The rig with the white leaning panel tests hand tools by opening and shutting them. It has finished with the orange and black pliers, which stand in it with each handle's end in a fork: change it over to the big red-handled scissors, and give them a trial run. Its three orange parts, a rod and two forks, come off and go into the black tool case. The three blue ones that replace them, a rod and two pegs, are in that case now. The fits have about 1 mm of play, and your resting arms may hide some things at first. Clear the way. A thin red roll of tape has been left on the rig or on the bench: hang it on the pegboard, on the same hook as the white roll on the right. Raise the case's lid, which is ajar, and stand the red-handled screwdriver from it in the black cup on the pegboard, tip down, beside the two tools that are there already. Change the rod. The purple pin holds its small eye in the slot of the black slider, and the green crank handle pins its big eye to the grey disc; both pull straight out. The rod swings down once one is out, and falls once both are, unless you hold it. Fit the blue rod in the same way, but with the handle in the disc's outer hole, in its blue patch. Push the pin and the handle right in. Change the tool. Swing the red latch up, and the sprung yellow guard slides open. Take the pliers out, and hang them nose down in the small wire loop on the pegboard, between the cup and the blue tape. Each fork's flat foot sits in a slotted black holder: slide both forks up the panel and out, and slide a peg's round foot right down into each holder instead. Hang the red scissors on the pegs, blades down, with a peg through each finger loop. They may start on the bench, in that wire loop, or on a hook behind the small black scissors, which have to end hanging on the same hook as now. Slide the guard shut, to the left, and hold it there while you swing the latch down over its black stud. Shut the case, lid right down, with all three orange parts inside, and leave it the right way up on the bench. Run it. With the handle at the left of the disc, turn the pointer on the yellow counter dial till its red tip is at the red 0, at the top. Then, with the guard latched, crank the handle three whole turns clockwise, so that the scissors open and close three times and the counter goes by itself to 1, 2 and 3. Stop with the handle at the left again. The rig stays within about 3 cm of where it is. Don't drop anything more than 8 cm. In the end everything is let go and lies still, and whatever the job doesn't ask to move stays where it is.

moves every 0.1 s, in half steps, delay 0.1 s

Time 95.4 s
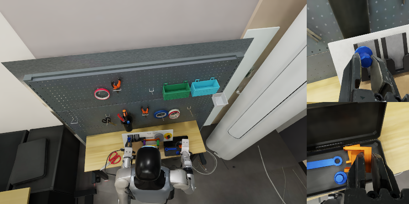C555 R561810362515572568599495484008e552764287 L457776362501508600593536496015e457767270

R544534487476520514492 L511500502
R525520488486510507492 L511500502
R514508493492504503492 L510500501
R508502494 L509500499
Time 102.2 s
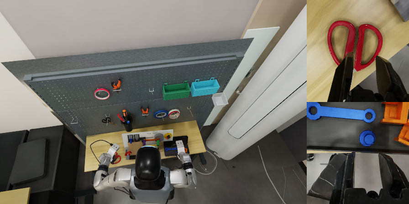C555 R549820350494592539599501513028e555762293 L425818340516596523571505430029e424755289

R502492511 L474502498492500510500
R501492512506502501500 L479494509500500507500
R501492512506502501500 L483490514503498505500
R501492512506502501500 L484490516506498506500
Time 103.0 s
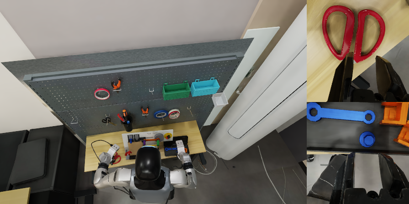C555 R549820351494592540599501512028e555762293 L423820337513598514571500429029e423754292

R501498504 L483488518506500506500
L483488518508498504500
L483488518508498504500
L485486520508498504500
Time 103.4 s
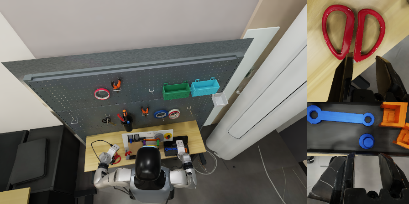C555 R549820351494591540599501512028e555762293 L423821337513598513571500429029e423754292

L485486520508498504500
L486486519508498504500
R502506506 L485492520509498506519
R499512510 L484498523509498506519
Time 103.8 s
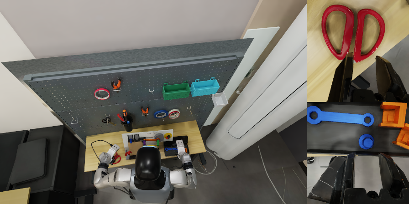C555 R549820351494591541599501512028e555762293 L423821337513598514571500429033e423755292

R499520513 L483502526509498506511
R498526511 L482506527510498508500
R498530511 L482508527510498508500
R499532510 L483510526509498506500
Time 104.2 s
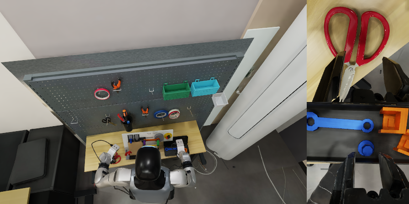C555 R549823354494591541599501511028e554762296 L422823338512598515571502430048e424756293

R497528507 L487512523506498506500
R501524504 L489516519506498506500
R499514503 L490514517505500504500
R500508500 L490512517505500504500
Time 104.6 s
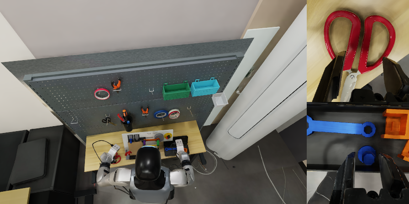C555 R549827355495591541599501510028e553763298 L422827340511598516572503430048e426757295

L488502518505500504500
L490496517505500504500
L487492516506500506500
L487492516506500506500
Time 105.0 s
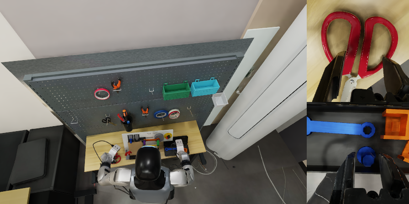C555 R549827356495591541599501510028e552763298 L423829340511598516571503430048e427758296

L488492515505498504500
L488490515505498504500
L488490515505498504500
L488490515505498504500
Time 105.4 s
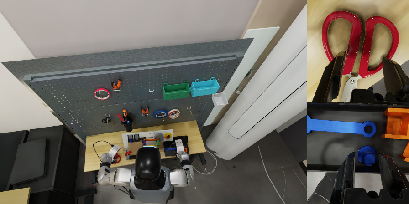C555 R549828355495591541599501511028e552763298 L422829340511598516571504430048e427758296

L490490517507500503500
L490490517507500503500
L490490517507500503500
L488490515505498504500
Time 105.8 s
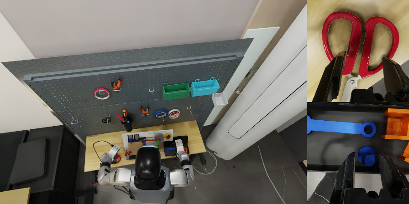C555 R549828355495591541599501511028e552763299 L422829340511598516571504430048e427758296

L488490515505498504500
R501498502500502500477 L488490515505498504500
R502498503501502502477 L490490517507500503500
R504498502501502502488 L490490517507500503500
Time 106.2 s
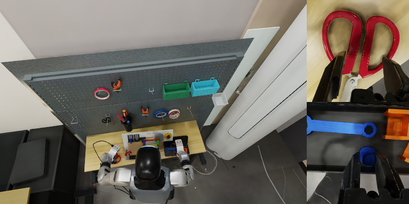C555 R549828356495591541599501511016e552763299 L422829340510598516571504430048e427758296

R503498501501502502492 L491490516507500503500
R503486501500502500492 L490492514505498504500
R504474499500502500492 L490492514505498504500
R495448496503498498490 L489492512
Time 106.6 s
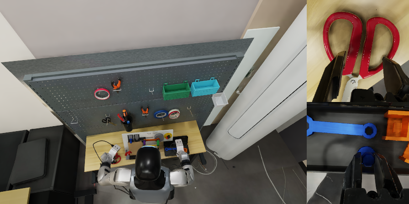C555 R548827356494591541599501512014e553763298 L422829340510598516571504430048e427758296

R491428494508498497490 L490492514
R445410489527484489490 L493492514
R407402487547472483490 L492492513
R380388479559456484490 L493492514
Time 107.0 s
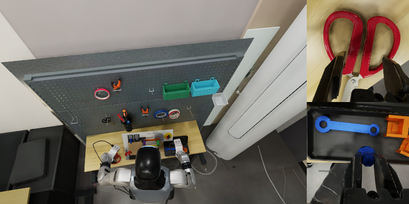C555 R543816353495588547599497517014e554763291 L422829340510598516571504430048e427758296

R376378477567448489490 L493492514
R374370474567438496490 L492492513
R371368473565434504490 L493492514
R365368482562430506490 L493492514
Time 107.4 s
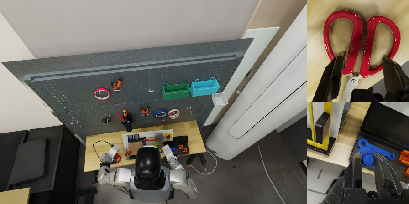C555 R523797349481567572588479542014e555761280 L422829340510598516571504430048e427758296

R362374489559432506490 L492492513
R359388505558436500490 L493492514
R359404515556442494490 L493492514
R359434530556452479490 L492492513
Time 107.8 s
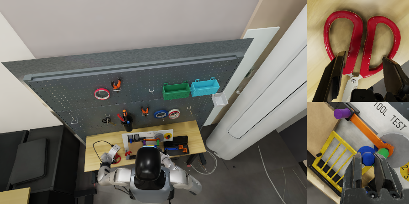C555 R499775350449537578566459563014e558759288 L422829340510598516571504430048e427758296

R363464539553462467490 L492492513
R384504542548480453490 L493492514
R405530542544494444490 L493492514
R439550534536508447490 L492492513
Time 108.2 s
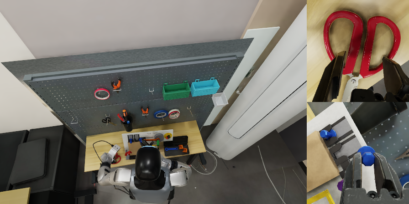C555 R475767357437522574541429557014e546762309 L422829340510598516571504430048e427758296

R461550528533514452490 L492492513
R486544519522514464490 L493492514
R493528514517512474490 L493492514
R501512509508508487490 L493492514
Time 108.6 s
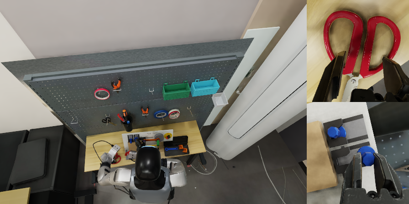C555 R467775362447525581522412542014e534761315 L422829340510598516571504430048e427758296

R498498504505504497490 L493492514
R501492504 L492492513
R499492503 L493492512
R499492503 L494494509
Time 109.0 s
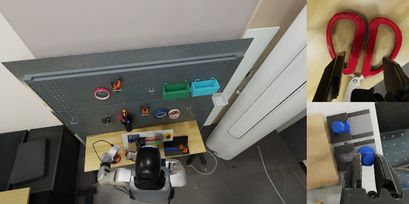C555 R468777362450526582519410540014e532761315 L422828341510598517572505430048e427758296

R499490503 L496496508
R499490503 L496496508
R499490503 L494496506
R499490503 L495496503
R499490503 L495496503
R498492501 L495496503
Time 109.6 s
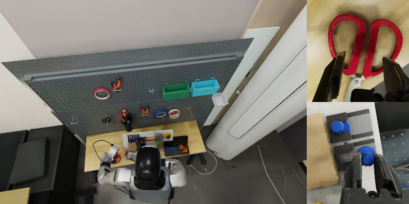C555 R468776362450526583519410540014e532761315 L422828341510598518571506430048e427758296

R498494501 L495496503
R498496501 L495496503
L495496503
L495496503
L497498502
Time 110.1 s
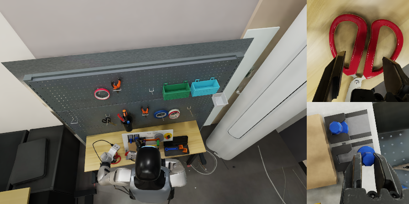C555 R468776362450525583519410539014e532761315 L421828342509598518572506430048e427758296

hold
hold
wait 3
R501502504
R499506510503500501490
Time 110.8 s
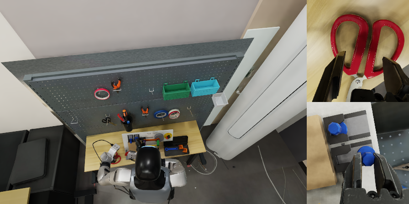C555 R467776362450525583520410539014e532761315 L421828342509598518572507430048e427758296

R500510514
R501512519
R499512517 L500504500499502498500
R498510518 L502506499
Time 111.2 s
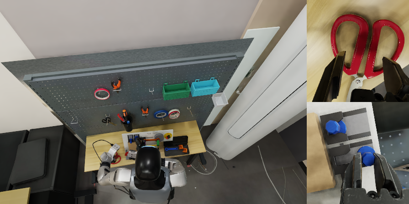C555 R467777365450523583520409537014e532761315 L421828342509598519572507430048e427758297

R498506511 L502510499496504498500
R499504506 L505512497496504498500
R501514497 L507514496496504498500
R500524493 L509514496
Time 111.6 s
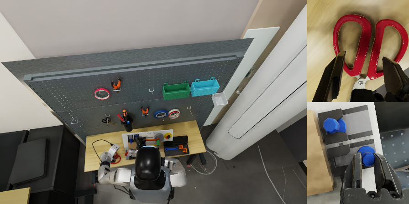C555 R467778367450523583520409537014e532761315 L420829342509598518571506430048e427758298

R501530487 L507512500
R500530486 L507514500
R500530486 L504514499
R499528484 L507514500
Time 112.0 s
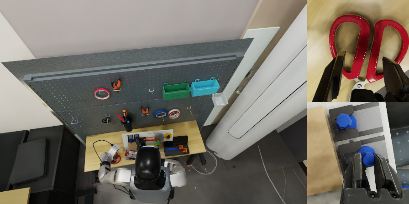C555 R468782365450523584521409537014e532762314 L421830342510598517570505429048e428759299

R499524484 L508512497
R500522486 L508512494
R498514489 L508512494
R496510491 L508512494
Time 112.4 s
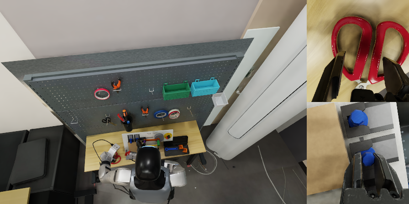C555 R468785364451522584521409536014e532763312 L420830343511598517570505429048e428759300

R497508492 L508512494
R497508492 L508510494
R497508492 L509510496
R497508492 L509510496
R497508492 L508512494
R497508492 L508512494
R497508492 L508512494
R497506495 L510510493
R497506495 L510510493
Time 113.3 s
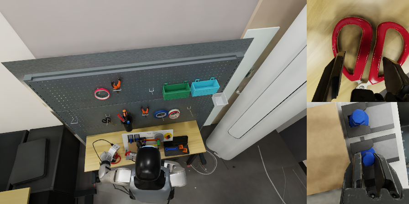C555 R468785364451522584521409536014e531763312 L420830343511598517570505429048e428759300

R497506495 L508512494
R497506495 L510512493
R497506495 L509512492
R497504495 L510512493
R497504495 L509512492
R497504495 L509512492
R497504495 L509512492
R497504495 L509512492
R497504495 L509512492
R498504497 L509512492
R498504497 L509512492
R498504497 L509512492
R498504497 L509512492
R498504497 L509512492
R498504497 L509512492
R498504497 L509512492
R498502497498498501514 L509512492
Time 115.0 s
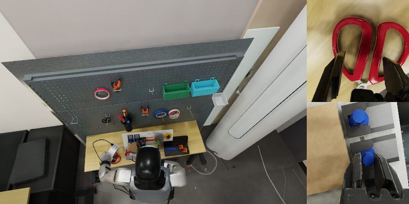C555 R468785364451521584521409535014e531763312 L420830343510598517570505429048e428759300

R499502498500498500514 L509512492
R500500500500500500510 L509512492
R504494507 L509512492
R509492499 L509512492
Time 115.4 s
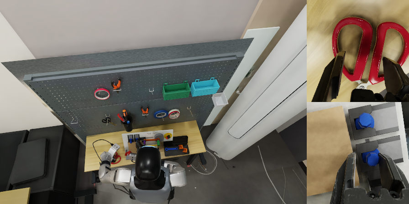C555 R467786363449523583520409537027e532763311 L420830343510598517570505429048e428759300

R515488490503500501500 L509512492
R524472460508484516500 L509512492
R530460434513470530500 L509512492
R569476423498478559500 L509512492
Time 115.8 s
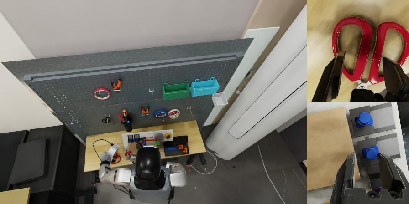C555 R470786357444522580521411540027e537764309 L420830343510598517570505429048e428759300

R601484432484492580500 L509512492
R632514460458514588500 L509512492
R642526489446528584500 L509512492
R635534508431538577500 L509512492
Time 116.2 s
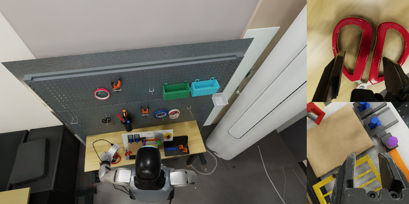C555 R487789343434510574552434555027e555761298 L420830343510598517570505429048e428759300

R629536517426540569500 L509512492
R609530523427538553500 L509512492
R598528524431538541500 L509512492
R579524524443534526500 L509512492
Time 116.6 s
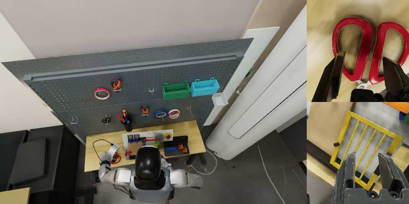C555 R505796343443523579579487560027e562757292 L420830343510598517570505429048e428759300

R568522522452532518500 L509512492
R553518522466526506500 L509512492
R546514518477520501500 L509512492
R532508515489512498500 L509512492
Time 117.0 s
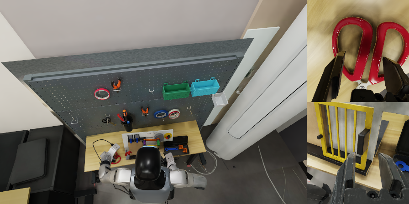C555 R514800344452539579587513547027e566753291 L420830343510598517570505429048e428759300

R526502514497508495500 L509512492
R521500513500506493500 L509512492
R518498512503504493500 L509512492
R521500513503506493500 L509512492
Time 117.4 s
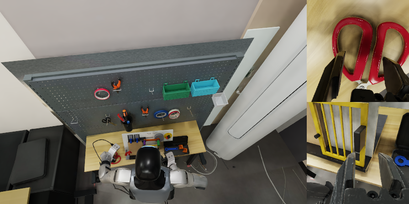C555 R515801344453542578588517544027e567753291 L420830343510598517570505429048e428759300

R522500514503506493500 L509512492
R522500514503506493500 L509512492
R522500514503506493500 L509512492
R521500513504506492500 L509512492
R521500513504506492500 L509512492
R517500510503504493500 L509512492
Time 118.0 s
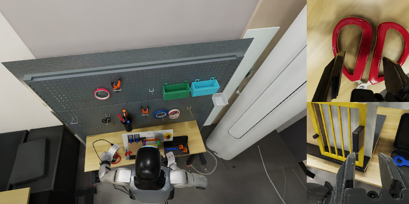C555 R516801345454542578588516544027e567752291 L420830343510598517570505429048e428759300

R513498508 L509512492
R513498508 L509512492
R513498508 L509512492
R511500509 L509512492
R511500509 L509512492
R509500506 L509512492
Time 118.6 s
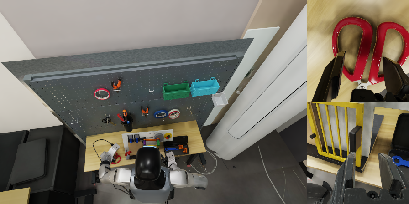C555 R516801345455542579589515543027e567752291 L420830343510598517570505429048e428759300

R508500504 L509512492
R508500504 L509512492
R508500504 L509512492
R508500504 L509512492
R505500504 L509512492
R504500502 L509512492
L509512492
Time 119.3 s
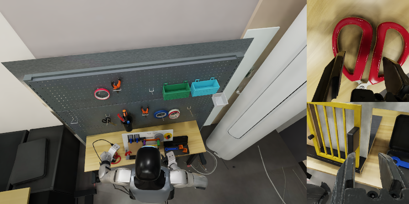C555 R517800346455542579589514543027e567752291 L420830343510598517570505429048e428759300

L509512492
L509512492
L512514489495500496470
L515514487490500492470
L514514488493498493481
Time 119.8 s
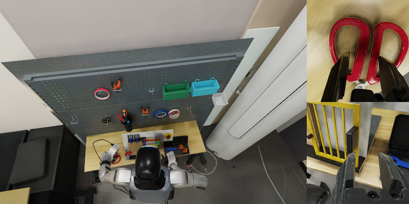C555 R517800346456542579589513543027e567752291 L421830343512598517570504428034e428759300

L511512488494498494489
L513512487495500496489
L513512487495500496489
L513512487
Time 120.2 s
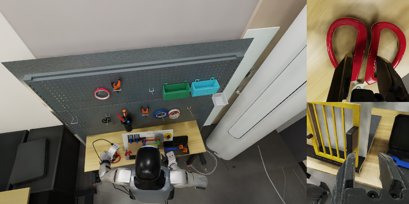C555 R517800346456542579589513543027e567752291 L421830343512598516570503428030e428759301

L513512487495500496490
L513512487
L513512487
L513512487
L513512487
L513512487
L513512487
L513512487
L513512487
L513512487
L513512487
L513512487
L509502489
L506494491496500498490
L504480492497500499490
L502468499
L503454508503500498490
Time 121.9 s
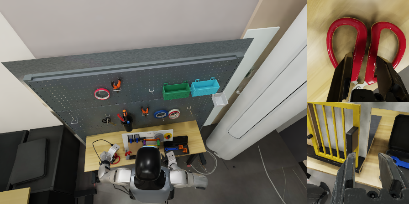C555 R517800346456542579589513543027e567752291 L420829341511598513570502428030e427758300

L504448509
L506456508
L507464510
L509480506
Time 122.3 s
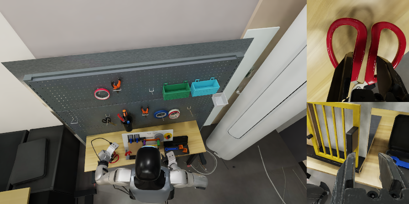C555 R517800346456542579589513543027e567752291 L420821342511598514569503428030e424755297

L505490504
L507496503
L504498502
L504498502
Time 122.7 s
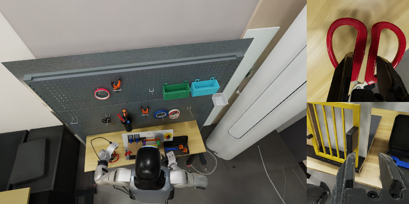C555 R517800346456542579589513543027e567752291 L420820342512598515569503428030e423754296

L504498502
L504498502
L504498502
L504498502
L504498502
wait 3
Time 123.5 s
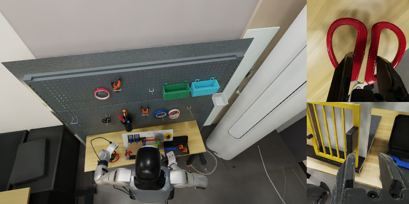C555 R517800346456542579589513543027e567752291 L420820342512598515570502428030e423754296

R500500500500500500472 L503498498511502502490
R500500500500500500472 L506496494518506505490
R500500500500500500486 L515486490539514505490
L522478493555520504490
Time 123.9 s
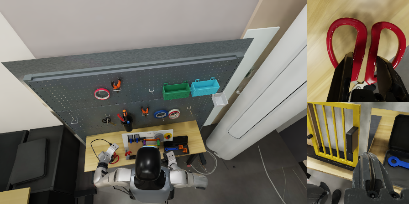C555 R517800346456542579589513543000e567752291 L420820340511597520568507427030e423754291

L534458497575522490490
L542440508588522477490
L554418516583512454490
L558406519569502434490
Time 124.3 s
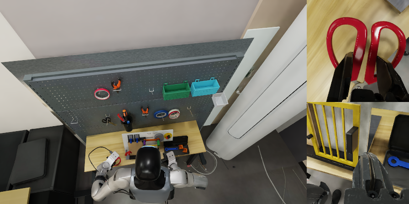C555 R517800346456542579589513543000e567752291 L426815336522582554562531428030e425752275

L571394520544480422490
L582390518525466416490
L603394520507450428490
L614400527496442440490
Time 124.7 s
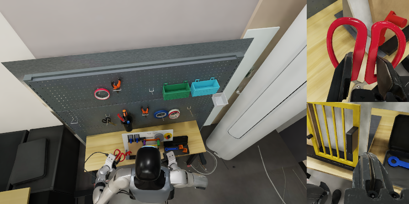C555 R517800346456542579589513543000e567752291 L438798340541551576581517444030e430752268

L626420526497432463490
L633438526500428478490
L609470526515434497490
L583488526527446508490
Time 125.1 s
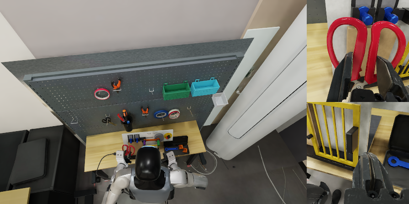C555 R517800346456542579589513543000e567752291 L458785346515542589599497485030e440755261

L551510521535460513490
L538516520537472509490
L528512513531486506490
L524506508523492502490
